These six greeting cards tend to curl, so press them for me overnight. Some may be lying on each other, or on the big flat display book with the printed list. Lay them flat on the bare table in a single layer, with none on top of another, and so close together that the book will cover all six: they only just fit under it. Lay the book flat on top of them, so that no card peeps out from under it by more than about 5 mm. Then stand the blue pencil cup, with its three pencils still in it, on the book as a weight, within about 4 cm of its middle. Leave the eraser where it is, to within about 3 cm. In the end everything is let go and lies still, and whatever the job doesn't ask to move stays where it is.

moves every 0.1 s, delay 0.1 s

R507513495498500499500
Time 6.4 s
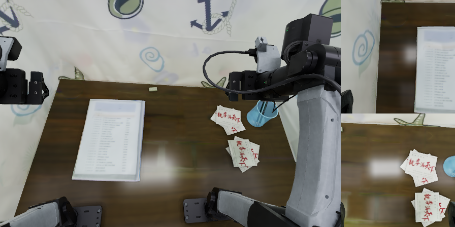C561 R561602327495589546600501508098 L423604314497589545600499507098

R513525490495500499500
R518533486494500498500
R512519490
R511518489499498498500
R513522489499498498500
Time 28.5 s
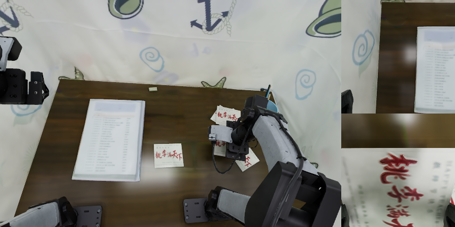C561 R570666309503600505511494599089 L423604314497589545600499507098

R455502490502493502500
R460504491502494502500
R471503491501497502500
R478506493502497502500
R481508496503497502500
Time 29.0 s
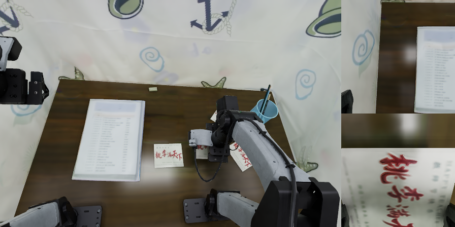C561 R555667307501600505500495600089 L423604314497589545600499507098

R483509495502496502500
R485508494501497501500
R487508494501497501500
R489508494
R491508494500498501500
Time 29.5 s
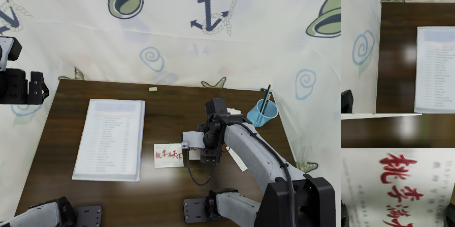C561 R549670307500600508495492600089 L423604314497589545600499507098

R492507494
R492507494500497501500
R493507494500497501500
R495505494
R497504495
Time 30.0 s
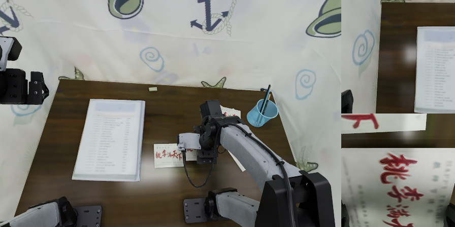C561 R546672307500600508493492599089 L423604314497589545600499507098

R497503495
R497503495
R497502495
R498502496
R498501497
R498500499
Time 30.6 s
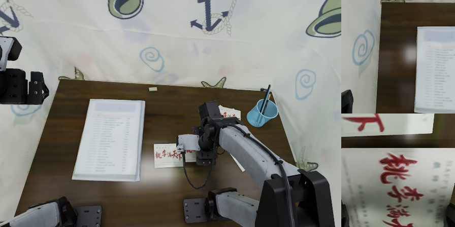C561 R546673306500600507493493600089 L423604314497589545600499507098

R498499499
R498498500
R499498501
hold
hold
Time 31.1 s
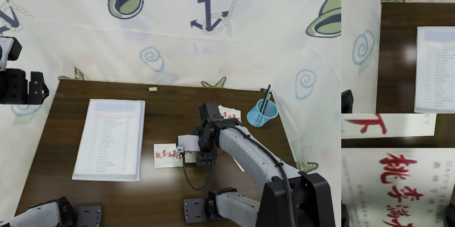C561 R545673305499600508492492599089 L423604314497589545600499507098

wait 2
R501503499498500499500
R501506497497500499500
R501509496495499499500
R501511495494499498500
R501510495494499498500
R501509495495499499500
R501509495495499499500
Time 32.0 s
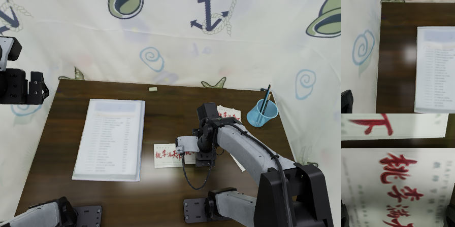C561 R545676304500600503492497600089 L423604314497589545600499507098

R501507496496499499500
R501506496496500499500
R501504497
R501504497
R501503498
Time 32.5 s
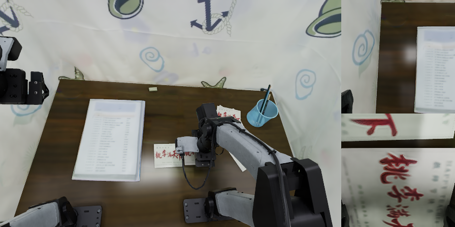C561 R545677304500600501492499600089 L423604314497589545600499507098

R501503498
R501502498
hold
hold
hold
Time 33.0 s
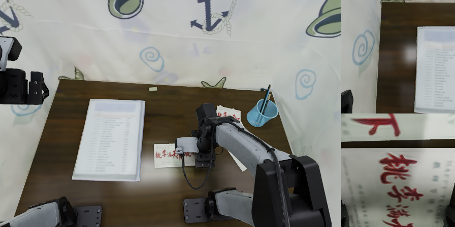C561 R545677303500600499492501600089 L423604314497589545600499507098

R500500500500500500514
R500500500500500500510
R500500500500500500507
hold
hold
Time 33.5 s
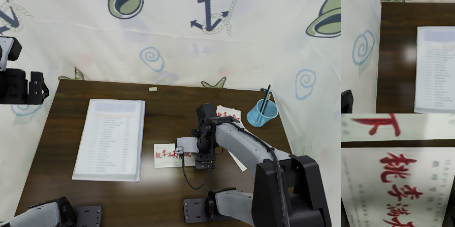C561 R545677303501600499492501600098 L423604314497589545600499507098

hold
R499495503503500500500
R499491506506500501500
R498484510510500502500
R497479512513499503500
R509476509509508502500
R520476505505516501500
R529478505503522501500
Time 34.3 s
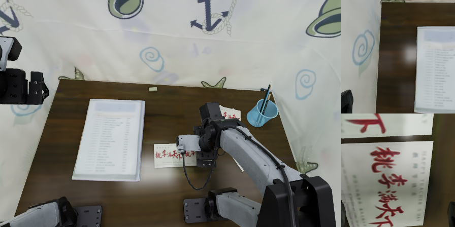C561 R548672304499600506498494600098 L423604314497589545600499507098

R533478511505525501500
R535482511504526501500
R536485509504526501500
R537487508503525501500
R537489508503525501500
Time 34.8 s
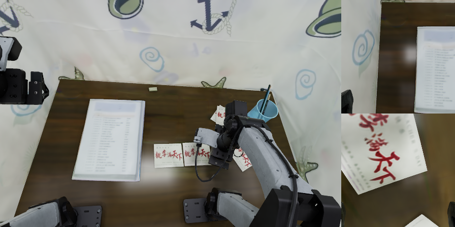C561 R561668305501600507528493596098 L423604314497589545600499507098

R537492508503525500500
R538495507502526500500
R539497506501526500500
R540498507502526500500
R528497508503518499500
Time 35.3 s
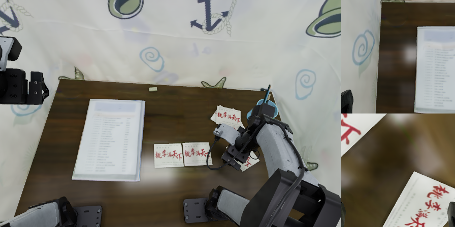C561 R577668304501600504559496581098 L423604314497589545600499507098

R525499508503517499500
R524500509502516499500
R526501508502517499500
R520498508503513499500
R516500508503512498500
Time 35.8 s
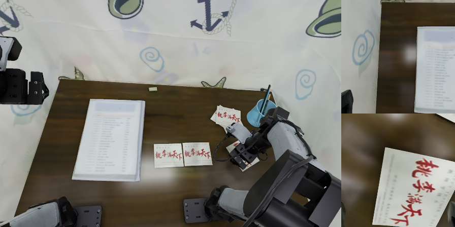C561 R586670303501600503575498566098 L423604314497589545600499507098

R514501509503511498500
R513503507502511498500
R513503506502510498500
R512503505502510498500
R511503504501510499500
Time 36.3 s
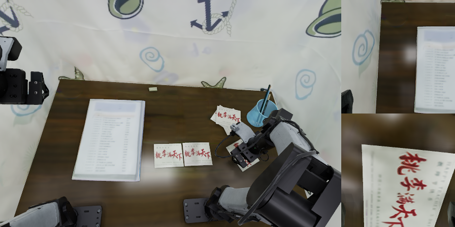C561 R589673305502600504581496558098 L423604314497589545600499507098

R511504503501509499500
R510502503501508498500
R508500503501506498500
R506499503501504498500
R506498503501504498500
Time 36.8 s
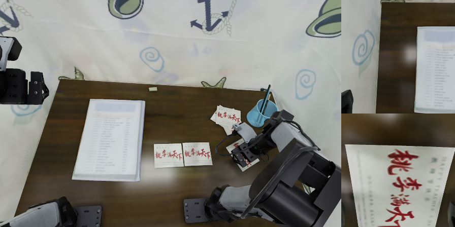C561 R591674305501600503585497553098 L423604314497589545600499507098

R506498503501503498500
R506498503501503498500
R505498502501503498500
R504498502
R504498502
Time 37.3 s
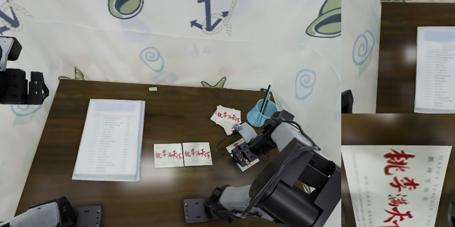C561 R591674305502600504586496551098 L423604314497589545600499507098

R503498502
R502498502
R501499501
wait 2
R499502502499499501500
R498504503498500502500
